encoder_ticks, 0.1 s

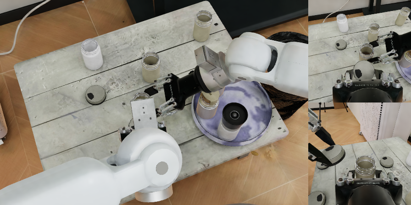R joints -10 47 -43 89 46 -22 -33, 525 18 413, 22 78 -58, 96 -27 0, 51. L joints -25 -49 74 -125 -134 9 -70, 452 48 471, 55 -13 -83, -24 -97 0, 56. Camera 123 156 1265, 42 -18 -89, -39 -92 0
1931,2579,1559,3062,2569,1795,1667,51,1762,1496,2887,625,518,2155,1247,56

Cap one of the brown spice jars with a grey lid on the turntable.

1931,2577,1561,3065,2570,1798,1668,10,1755,1491,2886,615,521,2152,1244,15
